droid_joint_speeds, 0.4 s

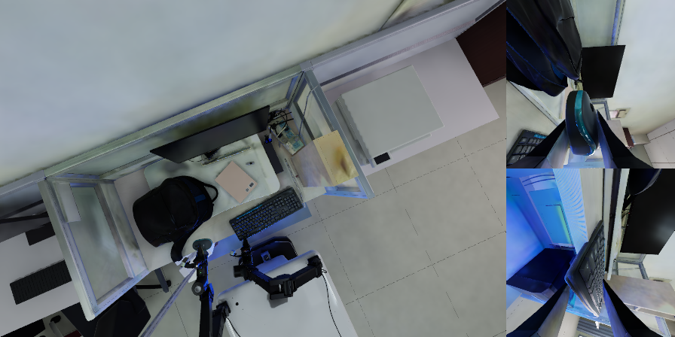R joints 71 137 75 -13 76 -17, 303 20 6, 92 -29 -25, 24 -6 97, 49. L joints -6 82 28 57 14 -90, 412 214 220, 94 -34 0, 0 1 100, 36. Camera 565 -160 1339, 8 -4 -100, -43 -90 0

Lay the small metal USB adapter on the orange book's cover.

[0.01, -1.03, -0.78, 0.53, -0.42, -0.40, 0.43, 0.00, 0.00, 0.00, 0.00, 0.00, 0.00, 0.83]
